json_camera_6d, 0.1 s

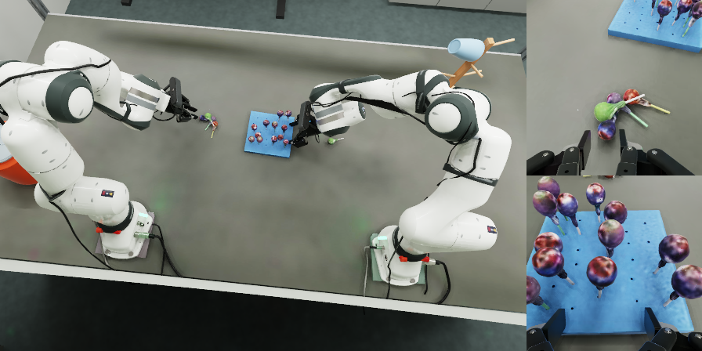R 114 -181 1328, -68 14 72, 16 -93 33, 84. L -297 -268 1313, 62 17 76, 17 93 -34, 34. Camera 1206, 2 -34 -94
{"right": {"position": [0.114, -0.181, 1.328], "rotation": [-0.720, -0.338, -0.606, 0.159, -0.930, 0.331], "gripper": 0.084}, "left": {"position": [-0.297, -0.268, 1.313], "rotation": [0.765, -0.338, -0.549, 0.165, 0.926, -0.340], "gripper": 0.034}}

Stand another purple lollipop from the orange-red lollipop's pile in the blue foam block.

{"right": {"position": [0.116, -0.172, 1.344], "rotation": [-0.726, -0.337, -0.600, 0.150, -0.928, 0.340], "gripper": 0.085}, "left": {"position": [-0.296, -0.267, 1.315], "rotation": [0.768, -0.337, -0.545, 0.173, 0.928, -0.330], "gripper": 0.034}}
